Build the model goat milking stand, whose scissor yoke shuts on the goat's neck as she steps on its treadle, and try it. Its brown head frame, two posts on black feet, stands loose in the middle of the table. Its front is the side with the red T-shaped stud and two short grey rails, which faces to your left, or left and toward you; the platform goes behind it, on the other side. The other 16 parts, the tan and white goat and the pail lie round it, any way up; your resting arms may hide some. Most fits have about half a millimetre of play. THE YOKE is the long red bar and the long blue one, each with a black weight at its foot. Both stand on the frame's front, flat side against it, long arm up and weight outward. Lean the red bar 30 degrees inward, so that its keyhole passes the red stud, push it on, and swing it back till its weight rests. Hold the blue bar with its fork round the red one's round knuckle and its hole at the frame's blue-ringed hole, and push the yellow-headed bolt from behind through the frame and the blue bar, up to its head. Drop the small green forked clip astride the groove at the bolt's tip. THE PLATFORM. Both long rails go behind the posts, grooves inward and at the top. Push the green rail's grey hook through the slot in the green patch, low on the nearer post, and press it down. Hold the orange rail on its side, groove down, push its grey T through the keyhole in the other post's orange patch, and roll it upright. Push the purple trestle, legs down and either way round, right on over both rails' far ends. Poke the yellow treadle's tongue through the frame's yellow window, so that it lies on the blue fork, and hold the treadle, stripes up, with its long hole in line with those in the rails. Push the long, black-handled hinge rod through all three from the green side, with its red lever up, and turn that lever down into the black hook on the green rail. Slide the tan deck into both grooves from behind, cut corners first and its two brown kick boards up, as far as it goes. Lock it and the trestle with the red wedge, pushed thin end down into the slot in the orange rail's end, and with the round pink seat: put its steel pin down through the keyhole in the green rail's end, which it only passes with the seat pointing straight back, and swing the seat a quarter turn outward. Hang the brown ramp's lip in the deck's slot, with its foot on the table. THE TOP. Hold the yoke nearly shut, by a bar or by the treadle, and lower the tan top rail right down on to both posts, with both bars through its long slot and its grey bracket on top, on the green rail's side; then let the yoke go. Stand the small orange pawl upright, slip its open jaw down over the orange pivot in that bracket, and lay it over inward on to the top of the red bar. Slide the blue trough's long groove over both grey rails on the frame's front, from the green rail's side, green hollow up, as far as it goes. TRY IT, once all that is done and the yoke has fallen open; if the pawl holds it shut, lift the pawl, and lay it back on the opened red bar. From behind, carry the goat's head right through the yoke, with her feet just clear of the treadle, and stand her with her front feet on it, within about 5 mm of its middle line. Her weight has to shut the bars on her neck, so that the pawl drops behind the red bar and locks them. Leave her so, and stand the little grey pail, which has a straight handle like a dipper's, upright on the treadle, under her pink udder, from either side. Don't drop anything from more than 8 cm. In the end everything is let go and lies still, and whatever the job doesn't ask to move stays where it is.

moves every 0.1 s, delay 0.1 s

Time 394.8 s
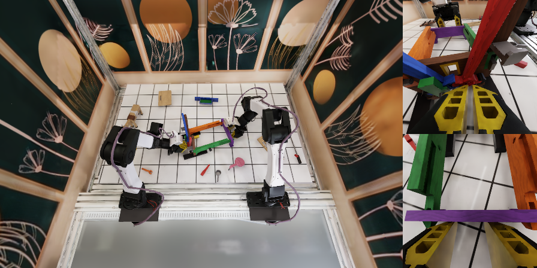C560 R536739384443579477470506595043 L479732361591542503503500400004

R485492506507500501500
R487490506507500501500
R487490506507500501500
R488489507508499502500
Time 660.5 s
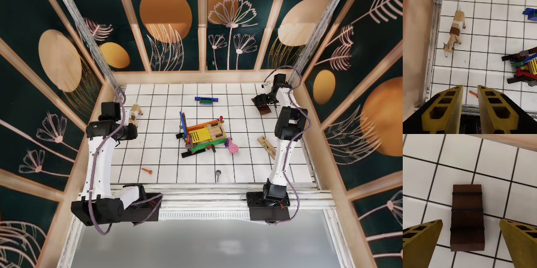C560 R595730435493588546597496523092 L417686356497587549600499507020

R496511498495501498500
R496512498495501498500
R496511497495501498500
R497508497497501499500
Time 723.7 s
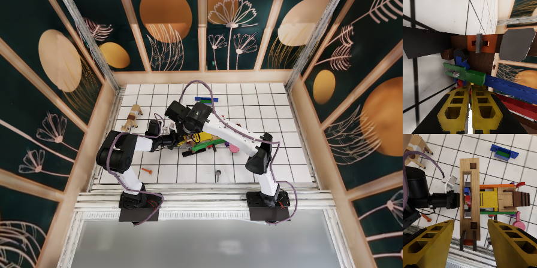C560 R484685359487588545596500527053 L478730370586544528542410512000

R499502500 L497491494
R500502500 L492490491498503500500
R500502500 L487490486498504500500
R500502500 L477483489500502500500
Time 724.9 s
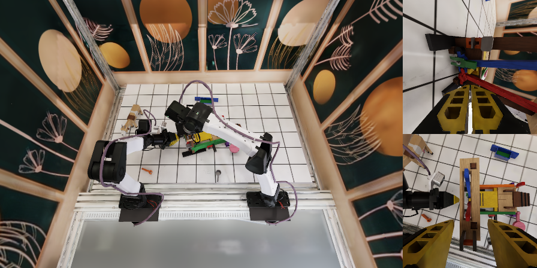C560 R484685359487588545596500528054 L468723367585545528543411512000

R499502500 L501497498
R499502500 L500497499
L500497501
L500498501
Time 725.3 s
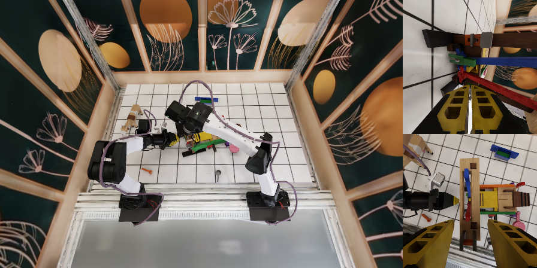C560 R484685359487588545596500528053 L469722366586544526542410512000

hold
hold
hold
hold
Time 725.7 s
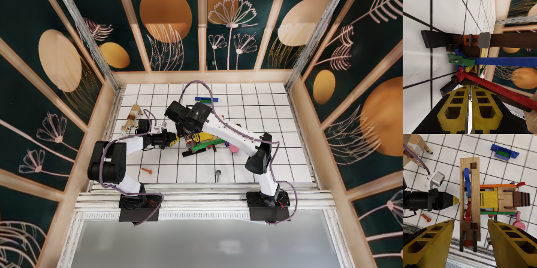C560 R484686359488588545596499528054 L469722366586544526542410512000

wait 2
R500486497502500501500 L488503495500500505500
R499472494503500502500 L476506490500501511500
R505474522510504507508 L456498494503499523500
R512483550515508510508 L441492498505497534500
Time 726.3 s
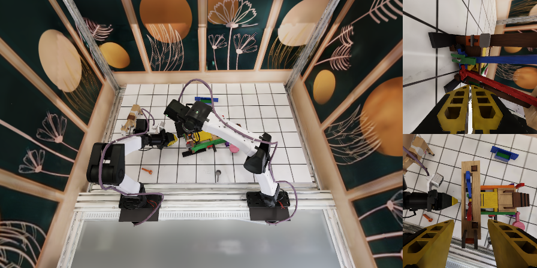C560 R484684359487588545596500528054 L466722366585546527544411511000

R529494569518512509513 L436484494505496542500
R540483583523516512509 L436483485502497546500
R543471583527517514513 L438484473497497547500
R544468581529517513509 L436483467494496548500
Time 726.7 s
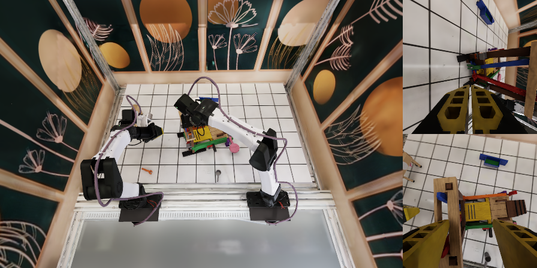C560 R493690376490584553598500518072 L447709369561568541574433501000

R538480582527517511514 L433479462494495549500
R530488580526515510509 L432473459494495550500
R516498577524512509510 L438471461496494544500
R506513575521510508506 L444470465497493539500
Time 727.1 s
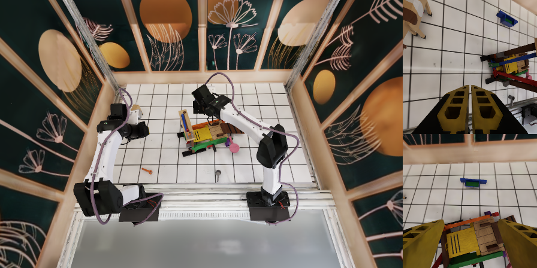C560 R506692395496574567600503503087 L432698364530583546594465502000

R497534571516508505500 L458479472497492528500
R494548565512507503500 L469484480497491519500
R492551559510505503500 L482501485494485506500
R491546557510504503500 L491514487491479496500
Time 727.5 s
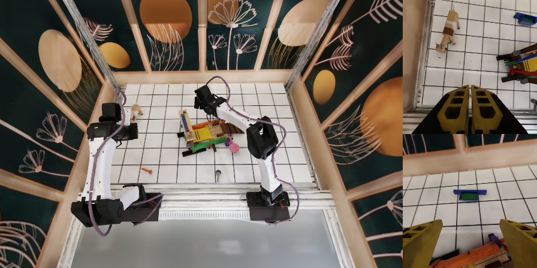C560 R508706415501568574600505495092 L420686356504586551600492505000

R491536554510504504500 L496529482487470489514
R490529551511503505500 L498542477482464486508
R493517542510503505500 L499552471479459485516
R496509535508502504500 L501554468477457485509
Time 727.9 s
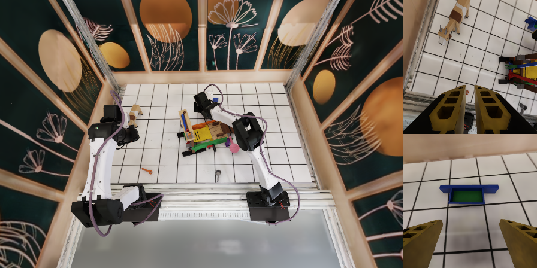C560 R507730427505569573600502492092 L419690353502589545595485526010

R498495526508502504500 L501554468478455488519
R498485520508502504500 L501553468478454490513
R498481516508501505500 L500556467478454492509
R498481515508501504500 L499558468479453494500
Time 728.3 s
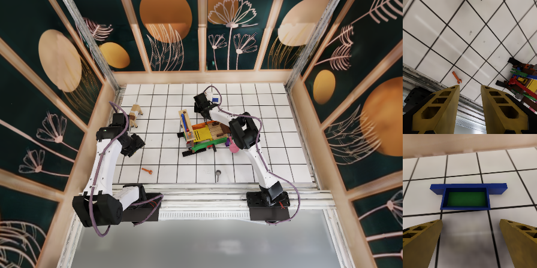C560 R507738432506568573600501491092 L422704344504596528576479562031

R498482514507501504500 L498560470481460498500
R498483514507501504500 L497560474484467500500
R499484512506502504500 L495550478486479503500
R500488509505501503500 L494541480488489504500
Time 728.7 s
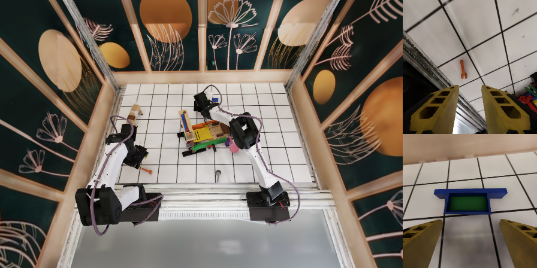C560 R506735434504566575600503491092 L423723332504599509544490589034

R500494504503501501500 L494526487492495505500
R500498501 L493517490494497505500
L493512492495497505500
L493511491494497505500
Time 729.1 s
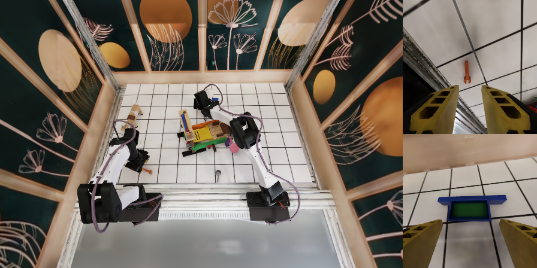C560 R506733436503563577599506491092 L424728331504600506540492591034

L493511489493497505500
L493511489493497505500
L494509490494498505500
L496505493496499504500
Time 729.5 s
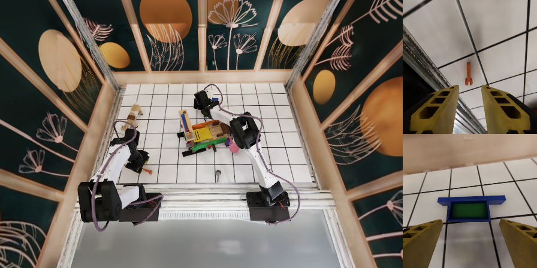C560 R506733436504563578599506490092 L423730329502600504539496592034

L497502496498499502500
L498501498
L499501498
hold
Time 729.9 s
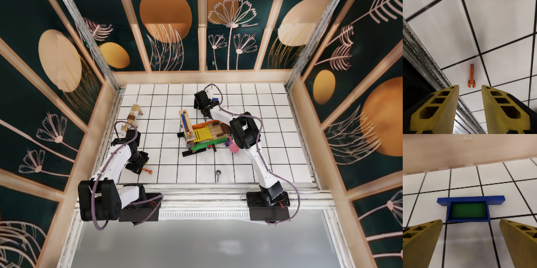C560 R506733436504563578599505490092 L422731328499600502538499592034

hold
hold
L503504504502500501500
L505508509504500502500
L504511510504500501500
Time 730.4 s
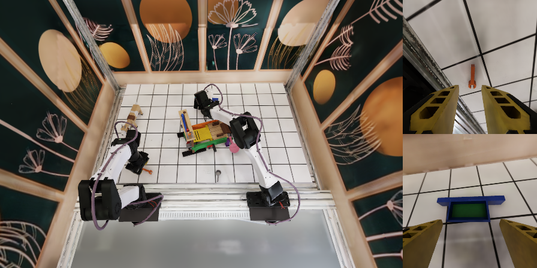C560 R506733436504563578599505490092 L422731328499600501538499593034

L503512510504500500500
L501512508503500500500
L500513507
L500511506
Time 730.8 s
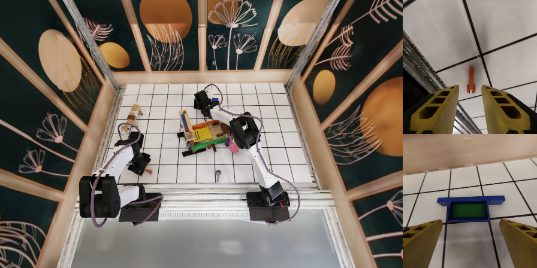C560 R506733436504563578599505490092 L423736328498600502538499592034

L501509506
L500508506
L500508506
L500507504501501500500
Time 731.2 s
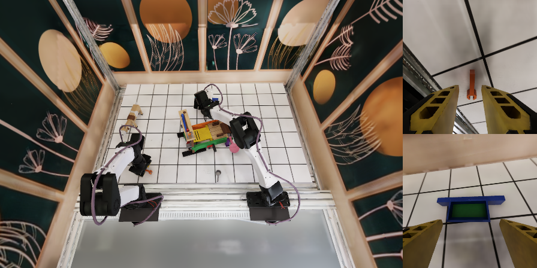C560 R506733436504563578599505490092 L423739328498600502538499593034

L500505503
L500502504
L500501503
L500500504
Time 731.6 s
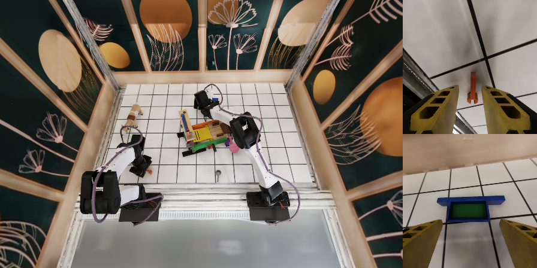C560 R506733436504563578599505490092 L423741328498600501538500593034

L500500504
L500500504
L500500504
L500500503
hold
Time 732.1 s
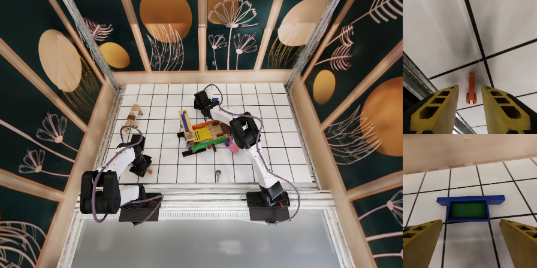C560 R507733436504563578599505490092 L423741329499600502538499593034

hold
hold
hold
hold
L500500500499500500466
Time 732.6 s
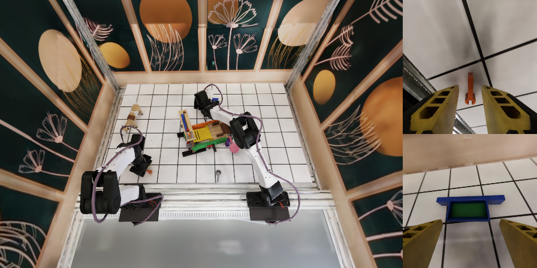C560 R507733436504563578599505490092 L423741329499600503538498592034

L500500500499500500466
L500500500499500500488
L500500500499500500494
L500500500499500500494
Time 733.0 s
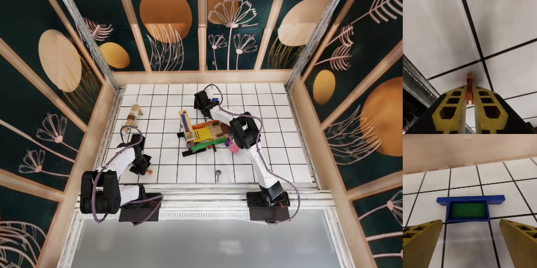C560 R507733436504563578599505490092 L423741329499600503538498592007

L500500500499500500494
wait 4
L500494496498500500494
L500487492496500500494
L500483492496500500494
L500478495
L500476502501500500494
L500476505503500500494
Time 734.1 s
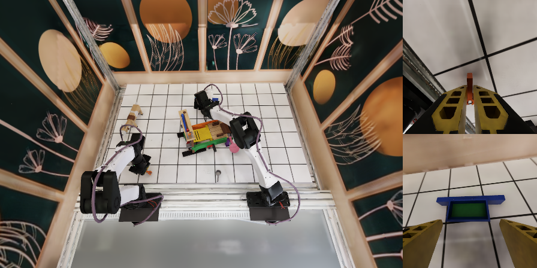C560 R507733436504563578599505490092 L423738328498600499538501592007

L500481504503500500494
L500486501
L500489499
L500490500
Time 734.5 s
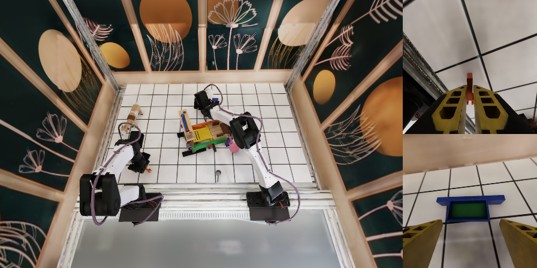C560 R507733436504563578599505490092 L423735329498600501538500592007

L500490501
L500490501
L500492501
L500495500
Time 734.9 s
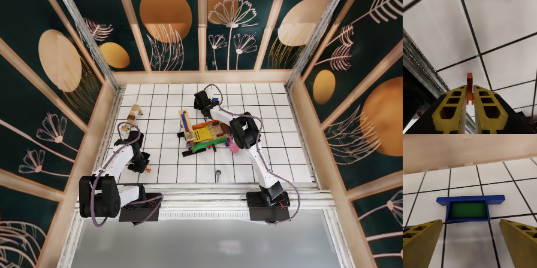C560 R507733436505563577599505490092 L423734329498600502538499592007

hold
hold
hold
hold
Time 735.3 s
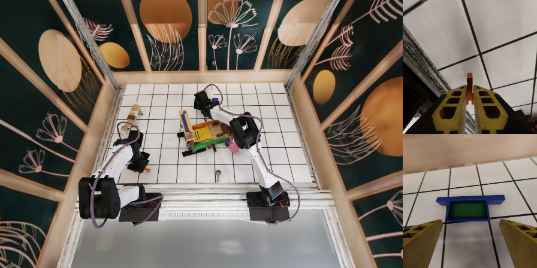C560 R507733436505563577599505490092 L423733329498600502538499592007

hold
L504486501500503498494
L508473501499506496494
L518454519508514492494
L528445533515521487494
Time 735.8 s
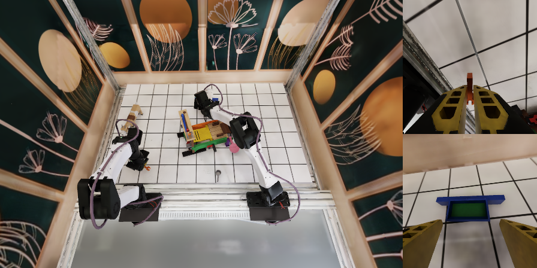C560 R507733436505563577599505490092 L423727331499600504541497591007

L538441543522528485494
L543441548526532484494
L548442548530535484494
L551441549534537485494
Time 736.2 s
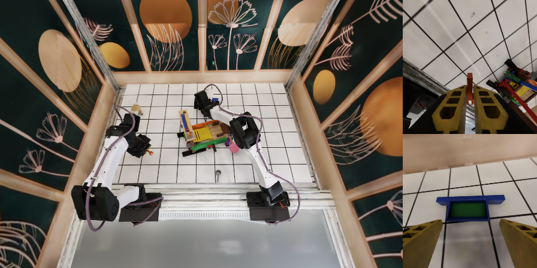C560 R507733436505563577599505490092 L432708346513596525560472575007

L553440548537538486494
L555436548541539487494
L555433544544538488494
L555431540546538489494
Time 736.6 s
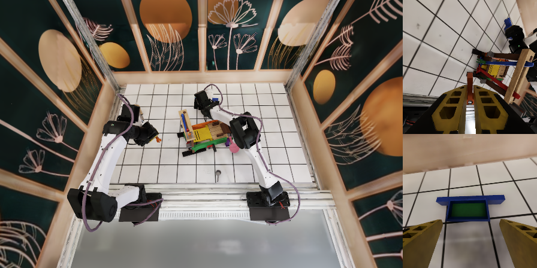C560 R507733436505563577599505490092 L445693357535583543575447540007

L554430533548538490494
L553427527550538491494
L552428519552537492494
L551429512553536492494
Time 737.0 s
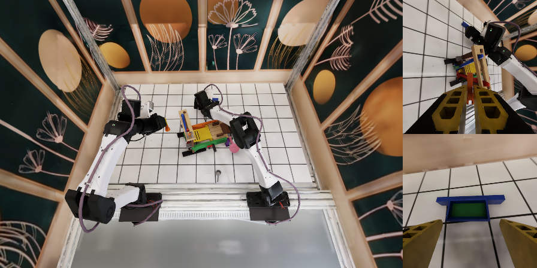C560 R507733436505563577599505490092 L459678365557562553577436493007

L548434503554535493494
L545444495554535494494
L542455487553534495494
L539459481554533495494
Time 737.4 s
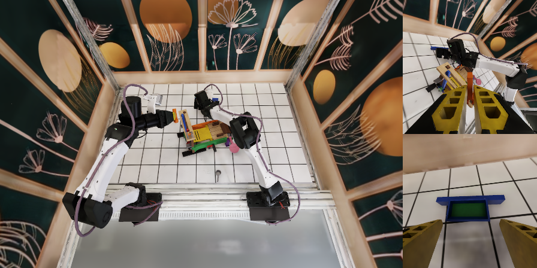C560 R507733436505563577599505490092 L472664366576536553564446445007

L535466474555531495494
L532471468557530494494
L526485465554526493494
L520497464550523493494
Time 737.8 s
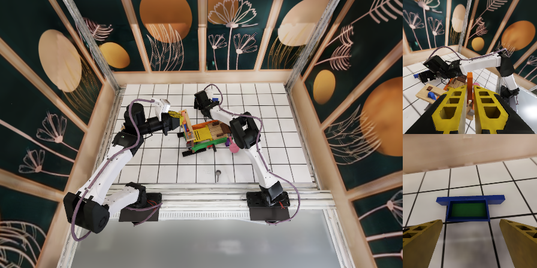C560 R507733436505563577599505490092 L481661360590515541543474414007

L513510473534516494494
L507517480520510496494
L504506487514507496494
L503497489511506497494
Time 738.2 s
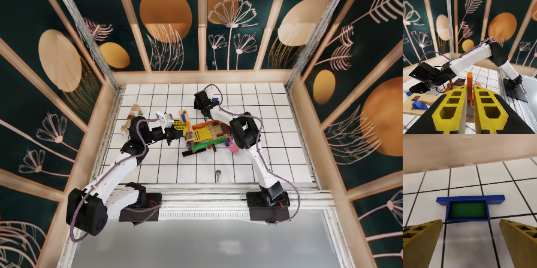C560 R507733436505563577599505490092 L484670354595505532532492406007

L504489491511505497494
L503490491510505497494
L503490492509505497494
L503490492509505497494
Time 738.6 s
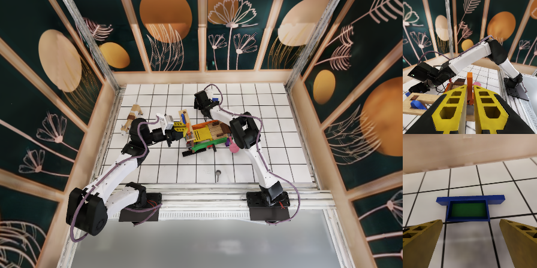C560 R507733436505563577599505490092 L485670353595504531531494405007

L503492493508504497494
L502494494506503498494
L501495497505502498494
L500495499503500499494
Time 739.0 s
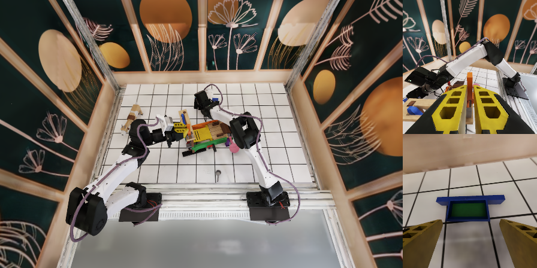C560 R507733436505563577599505490092 L485669352596501528528498404007

L500497500
hold
hold
hold
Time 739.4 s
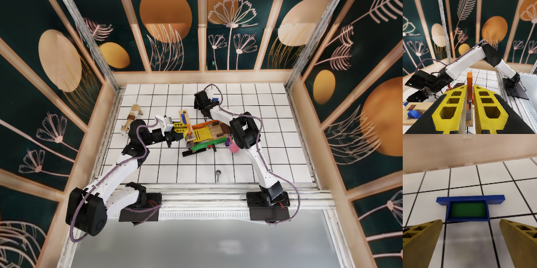C560 R507733436505563577599505490092 L486667351596499527527501404007

L499501502
hold
L500502502501500499494
L500504503503501498494
L500507505502501498494
L500510507
L500510506498501500494
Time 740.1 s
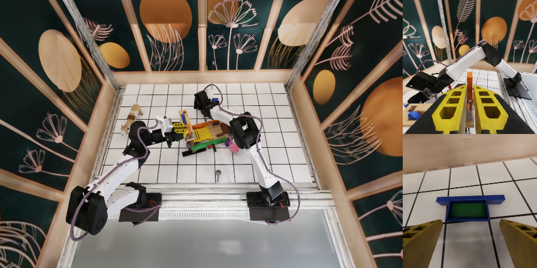C560 R507733436505563577599505490092 L486668351596497527527503404007

L500509504497501500494
L500507503497501500494
L500507503497501500494
L500507503496501500494
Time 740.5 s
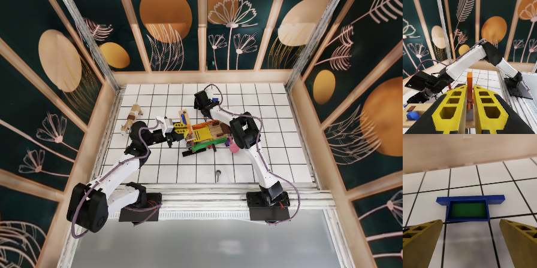C560 R507733436505563577599505490092 L486669352596497526526504404007

L499506503496501500494
L499506502496500500494
L499506503497500500494
L499506503497500500494
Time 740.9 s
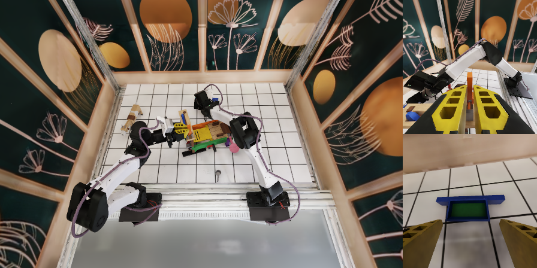C560 R507733436505563577599505490092 L486670352597497526526504403007

L499504502
hold
hold
hold
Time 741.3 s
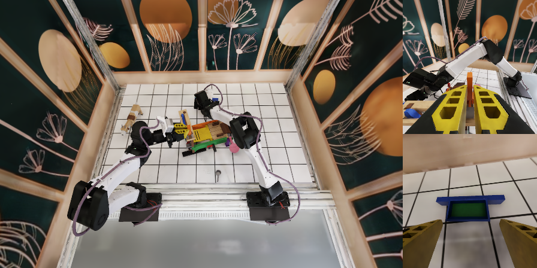C560 R507733436505563577599505490092 L486671352597498526526501403007

hold
hold
L499498499501500499494
L499496499502500498494
L498496499502500498494
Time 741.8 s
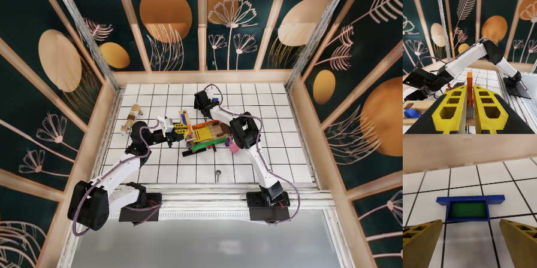C560 R507733436505563577599505490092 L486671352597497526526501403007

L498496499502500497494
L498498499
L498500499
L499501500
